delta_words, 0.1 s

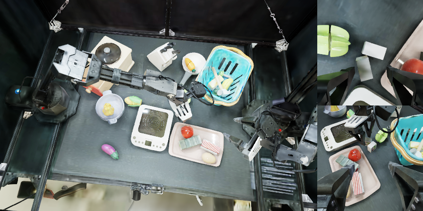R 267 685 182, -67 50 55, 64 1 76, 60. L 113 828 288, 29 96 -1, 39 -13 -91, 50. Camera 877, 2 93 36, 100 -2 0

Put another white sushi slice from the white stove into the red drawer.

R right 0 open 1 L left 4 down 10 away 3 tipleft 1 open 1
